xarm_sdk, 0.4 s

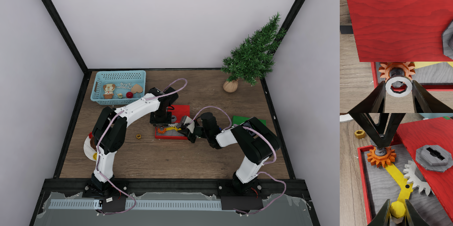R 279 -42 50, 33 82 -47, 93 -37 0, 15. L 293 53 75, 0 0 -100, -4 -100 0, 27. Camera -168 -8 952, 52 2 -85, 0 -100 -2
right.set_servo_cartesian([279.2, -41.7, 49.6, -179.9, -62.3, 68.1])
right.set_gripper_position(138)
left.set_servo_cartesian([292.7, 52.9, 75.0, 179.8, 0.2, -2.5])
left.set_gripper_position(247)

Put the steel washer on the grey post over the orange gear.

right.set_gripper_position(101)
left.set_servo_cartesian([291.2, 54.4, 67.0, 180.0, 0.5, -2.5])
left.set_gripper_position(208)
